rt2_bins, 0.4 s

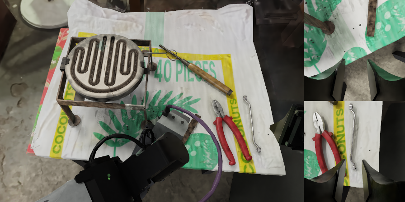R 253 -343 121, 74 5 -67, -4 -99 -12, 29. L 197 -21 104, 59 -36 -72, -53 -85 -2, 39. Camera 73 8 646, 44 -3 -90, -2 -100 2

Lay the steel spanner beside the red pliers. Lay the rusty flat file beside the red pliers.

0 128 127 130 128 128 127 168 122 137 139 127 128 130 139
